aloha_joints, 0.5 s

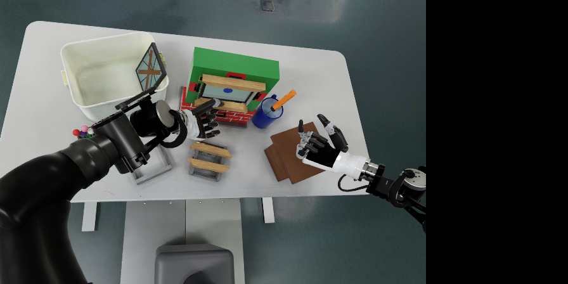R joints 57 -63 9 99 87 -8 -15, 448 -184 224, 95 26 19, 9 35 -93, 46, tips -66 115 177, -73 180 192, -67 123 143, -86 121 132, -107 126 124. L joints -76 18 1 -63 -62 22 25, 509 24 134, 67 -74 2, 3 1 -100, 18, tips 31 116 190, 33 172 200, 40 128 150, 61 130 141, 82 136 135. Camera 195 170 748, 31 -19 -93, 0 -98 20
[-1.319, 0.322, 0.024, -1.101, -1.080, 0.390, 0.445, 0.20, 0.031, 0.116, 0.190, 0.033, 0.172, 0.200, 0.040, 0.128, 0.150, 0.061, 0.130, 0.141, 0.082, 0.136, 0.135, 0.986, -1.093, 0.156, 1.734, 1.524, -0.139, -0.270, 0.52, -0.066, 0.115, 0.177, -0.073, 0.180, 0.192, -0.067, 0.123, 0.143, -0.086, 0.121, 0.132, -0.107, 0.126, 0.124]

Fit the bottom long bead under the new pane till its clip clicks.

[-1.311, 0.347, 0.018, -1.173, -1.092, 0.411, 0.408, 0.00, 0.031, 0.116, 0.190, 0.033, 0.172, 0.200, 0.040, 0.128, 0.150, 0.061, 0.130, 0.141, 0.082, 0.136, 0.135, 0.986, -1.093, 0.156, 1.734, 1.524, -0.139, -0.270, 0.57, -0.066, 0.116, 0.177, -0.073, 0.179, 0.192, -0.067, 0.123, 0.143, -0.086, 0.121, 0.132, -0.107, 0.126, 0.124]
